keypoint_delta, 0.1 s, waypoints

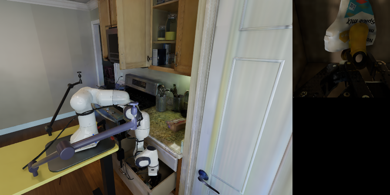R 75 1070 863, 11 98 -14, 77 0 64, 27. Camera 725, 0 34 94, 100 0 0

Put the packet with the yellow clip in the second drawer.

R500500500491500492511500509
